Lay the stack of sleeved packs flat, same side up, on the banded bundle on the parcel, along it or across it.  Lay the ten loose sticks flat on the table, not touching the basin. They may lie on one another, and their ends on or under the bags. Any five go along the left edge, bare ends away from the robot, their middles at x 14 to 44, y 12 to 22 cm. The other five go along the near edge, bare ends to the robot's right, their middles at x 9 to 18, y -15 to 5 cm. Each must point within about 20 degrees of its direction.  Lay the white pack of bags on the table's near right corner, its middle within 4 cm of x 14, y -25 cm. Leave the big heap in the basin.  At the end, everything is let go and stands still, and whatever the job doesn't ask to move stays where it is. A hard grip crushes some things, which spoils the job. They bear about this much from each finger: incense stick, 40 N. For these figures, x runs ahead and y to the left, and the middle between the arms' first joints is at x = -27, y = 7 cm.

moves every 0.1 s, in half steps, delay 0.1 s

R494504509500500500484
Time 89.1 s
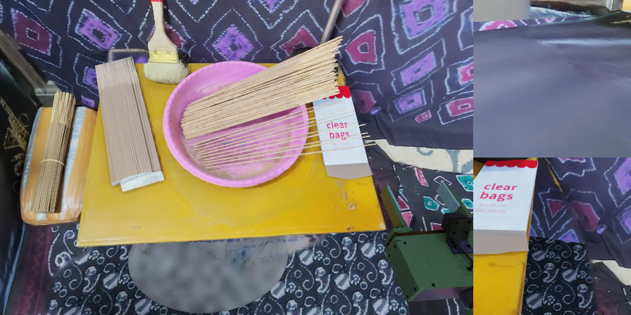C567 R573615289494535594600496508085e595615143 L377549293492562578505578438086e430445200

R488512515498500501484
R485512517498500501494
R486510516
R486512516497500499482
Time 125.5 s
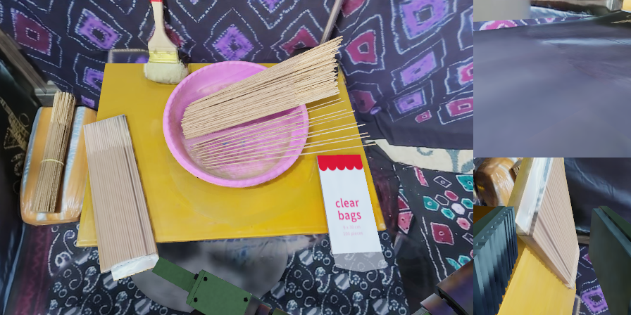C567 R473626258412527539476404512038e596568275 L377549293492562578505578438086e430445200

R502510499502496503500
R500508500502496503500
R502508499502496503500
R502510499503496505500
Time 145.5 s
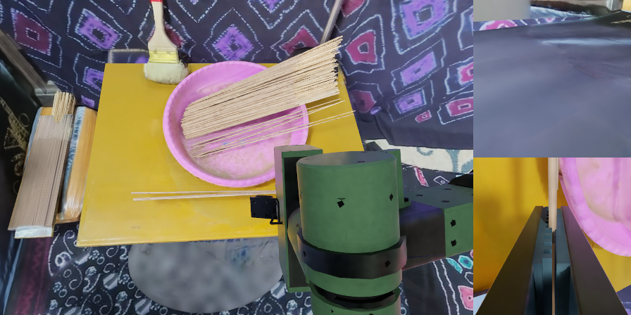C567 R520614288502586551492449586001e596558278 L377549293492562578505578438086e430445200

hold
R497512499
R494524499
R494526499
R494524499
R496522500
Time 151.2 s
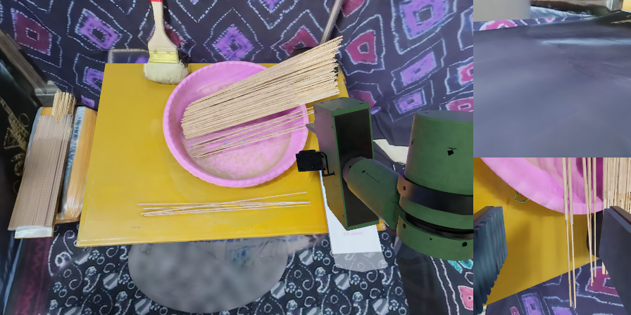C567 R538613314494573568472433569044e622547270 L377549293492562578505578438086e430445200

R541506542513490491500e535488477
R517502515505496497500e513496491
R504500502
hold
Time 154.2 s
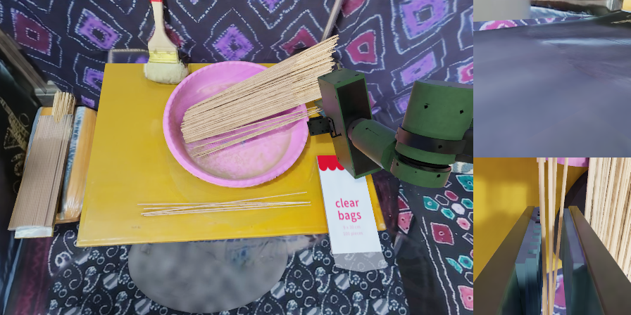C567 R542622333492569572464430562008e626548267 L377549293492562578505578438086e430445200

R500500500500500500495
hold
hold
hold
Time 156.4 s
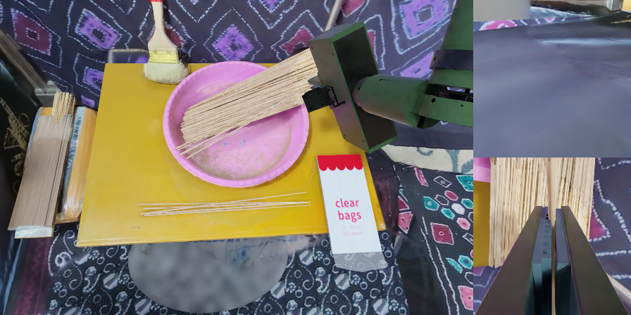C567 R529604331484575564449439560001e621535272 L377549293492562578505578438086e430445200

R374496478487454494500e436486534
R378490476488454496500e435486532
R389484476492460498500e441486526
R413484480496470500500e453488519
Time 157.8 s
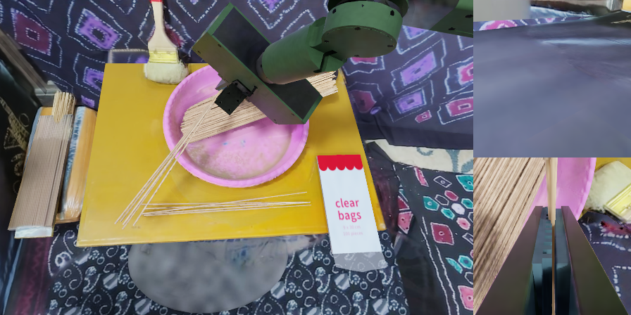C567 R494600328464581546424446536001e601532281 L377549293492562578505578438086e430445200

R456504538500488493500e449520514
R448506541500488493500e440524515
R439510539500486493500e430528514
R436514537497482492500e425530510
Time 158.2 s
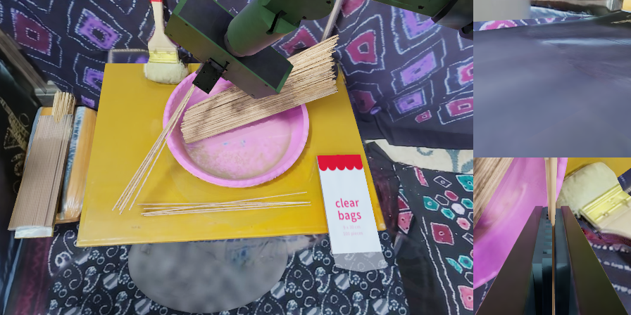C567 R483601338464583543418450528001e589537284 L377549293492562578505578438086e430445200

R430518531496480493500e419532507
R427526523494480494500e414534503
R428532513491480494500e412534500
R428536503490478495500e411534495
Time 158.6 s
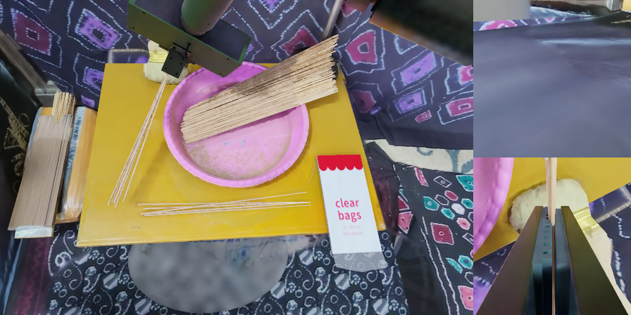C567 R469606344463587533411456516001e572544284 L377549293492562578505578438086e430445200

R429538493489476498500e414532489
R433542484487478499500e418528486
R436546475487478499500e420526483
R442546466488478500500e429522482
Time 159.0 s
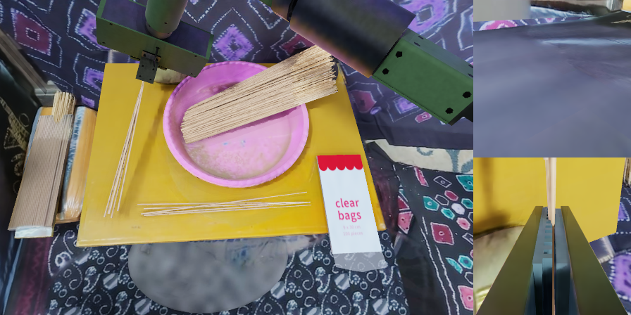C567 R455616342461590519409459503001e554550282 L377549293492562578505578438086e430445200

R449542461487480501500e438520481
R456538462488484500500e445516481
R464530466489488502500e457512485
R474522474492490503500e471508488
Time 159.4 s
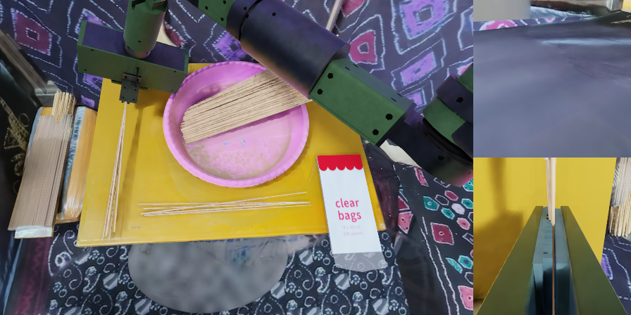C567 R446624334458591506409459495001e543553279 L377549293492562578505578438086e430445200

R485514484497494502500e484506494
R495506492e496502498
hold
hold
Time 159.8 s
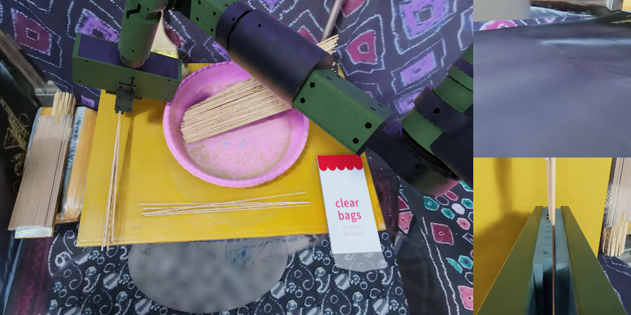C567 R444626332457590503410458493001e540554277 L377549293492562578505578438086e430445200

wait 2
R500504500
R500508500
R500510500
R500510500
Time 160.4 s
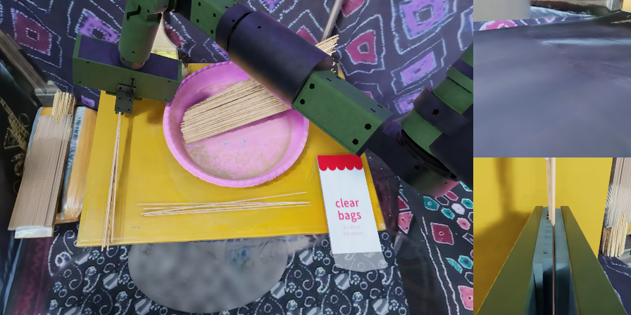C567 R444627332457590503410457493001e540555277 L377549293492562578505578438086e430445200

R500508500
R500510500
R500510500
R500510500
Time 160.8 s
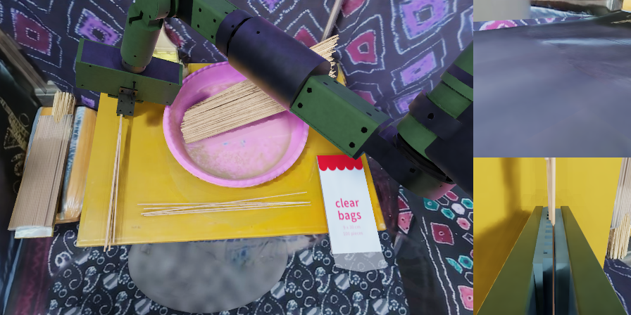C567 R444629332457590503410457493001e539555277 L377549293492562578505578438086e430445200

R500508500
R500508500
R500510500
R499510498
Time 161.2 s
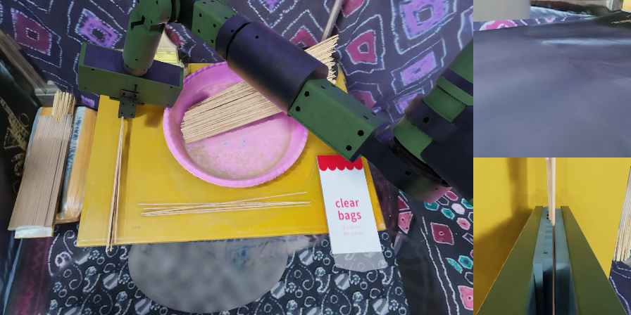C567 R444631332457590503410457493001e539556276 L377549293492562578505578438086e430445200

R499506498
R500502500
hold
hold
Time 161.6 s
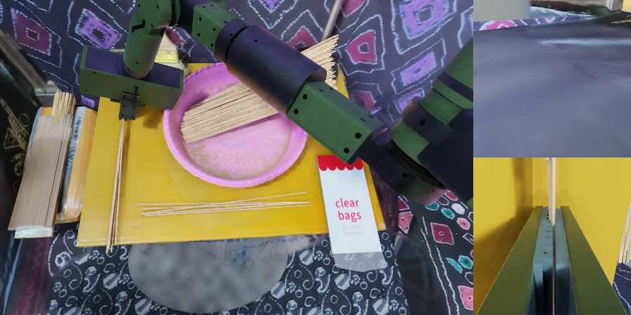C567 R444631332457590503410457493001e539557276 L377549293492562578505578438086e430445200

hold
R500500500500500500513
R500500500500500500513
R500500500500500500505
hold
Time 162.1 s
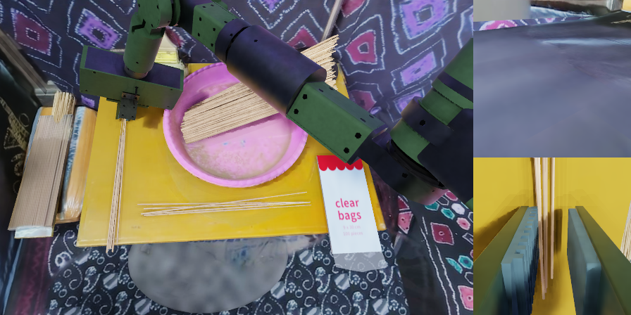C567 R444631332457590503410457493014e539557276 L377549293492562578505578438086e430445200

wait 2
R500496500
R500494500
R500484500
R500472500
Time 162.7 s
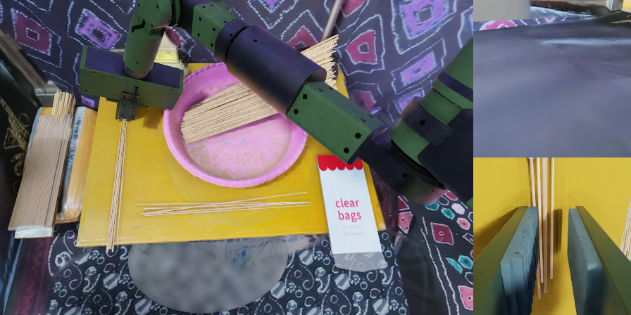C567 R443630331457590503410457493014e539555277 L377549293492562578505578438086e430445200

R502444499500500500510
R505422497500500500510
R512422492502500499520
R516430488500500500518
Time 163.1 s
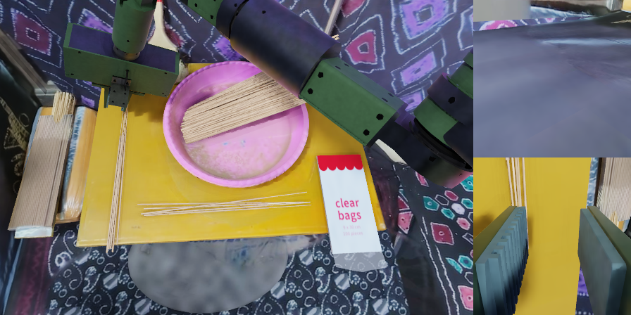C567 R444616330457590503410458493037e543551279 L377549293492562578505578438086e430445200

R518432484500500500523
R519436481500500500518
R511464491
R504492500
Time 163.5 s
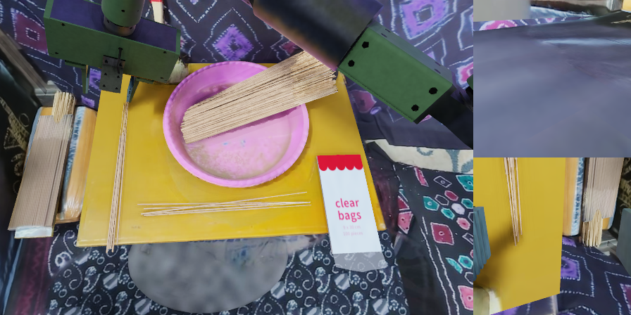C567 R447604327457590503410457493060e549547282 L377549293492562578505578438086e430445200

hold
hold
hold
hold
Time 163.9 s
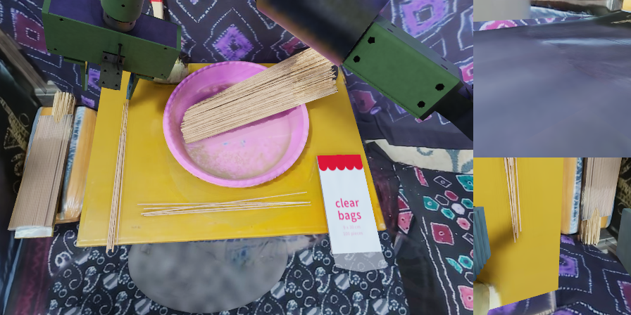C567 R447604327457590503410457493060e550546282 L377549293492562578505578438086e430445200

hold
hold
hold
hold
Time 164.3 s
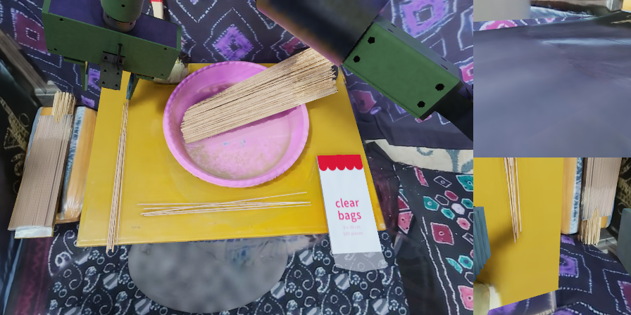C567 R447604327457590503410457493060e550546282 L377549293492562578505578438086e430445200

hold
hold
hold
hold
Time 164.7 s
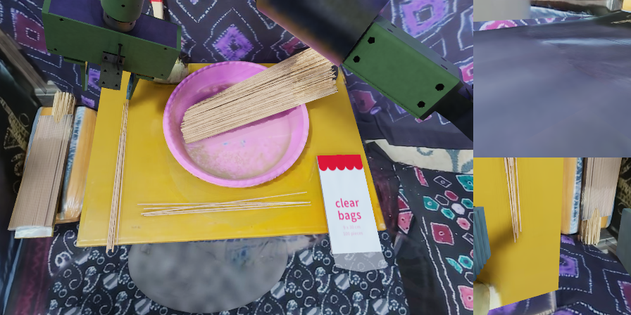C567 R447604327457590503410457493060e550546282 L377549293492562578505578438086e430445200

done
